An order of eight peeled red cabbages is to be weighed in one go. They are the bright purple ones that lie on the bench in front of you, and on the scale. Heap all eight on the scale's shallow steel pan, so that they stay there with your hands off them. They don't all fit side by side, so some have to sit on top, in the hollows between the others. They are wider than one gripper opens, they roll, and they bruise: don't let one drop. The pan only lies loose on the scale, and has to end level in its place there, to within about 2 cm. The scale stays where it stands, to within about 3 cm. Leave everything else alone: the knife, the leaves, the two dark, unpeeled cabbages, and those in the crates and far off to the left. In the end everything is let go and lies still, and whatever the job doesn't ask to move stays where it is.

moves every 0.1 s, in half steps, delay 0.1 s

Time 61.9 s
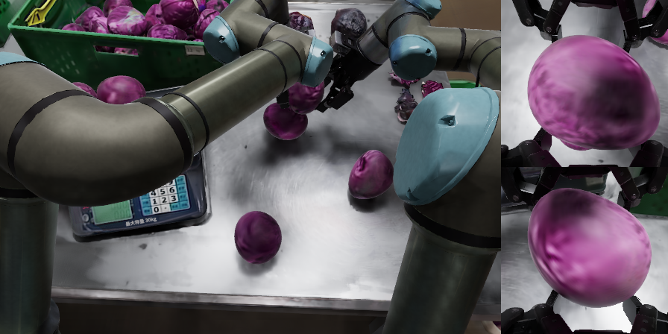C556 R533678422446584502506501600070 L512675421517599501503500400081

R462478502 L478484496
R464480502502496502500 L478488496498498498500
R462484502 L478490496
R459484503 L474492497
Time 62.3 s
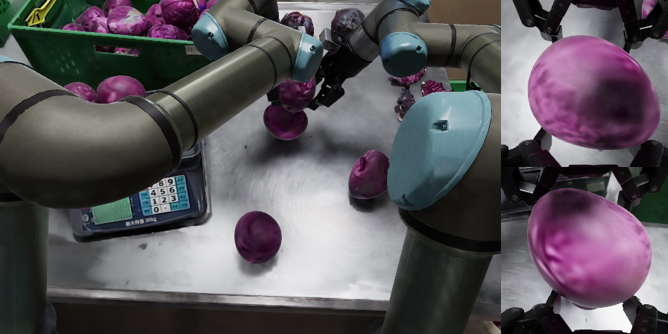C556 R527675422446584502504501600070 L507672421517599501505500400081

R458490501502498500500 L474494497
R458488501502496500500 L474492497500498500500
R460488501 L476492495
R460488501 L476492497
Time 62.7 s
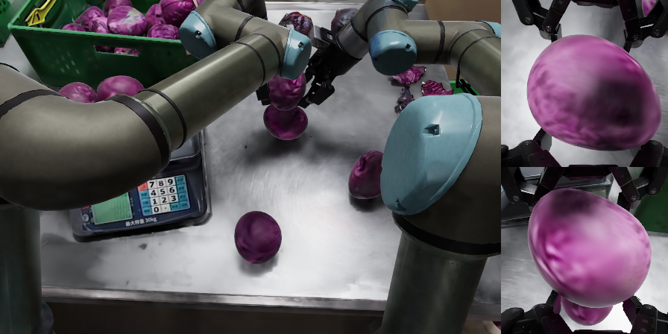C556 R521674423446584501503500600070 L501672421516599501506500400081

R460490501500498502500 L476492497500498498500
R460490501 L476494497
R460490501502496502500 L476494497
R460490501 L476494497
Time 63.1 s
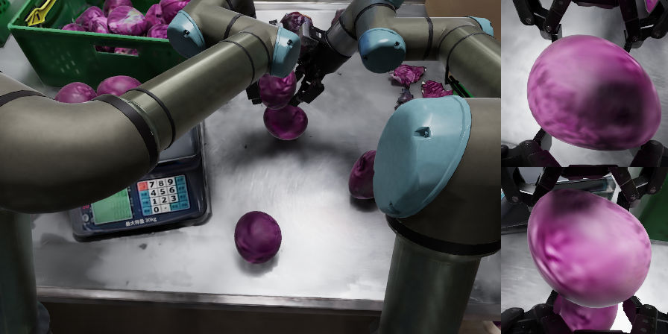C556 R515673423446584501502501600070 L495671421516599501508500400081

R460488501502496502500 L474492497500498498500
R458490501 L474492497
R460490501500496502500 L476492497
R460490501 L476494497
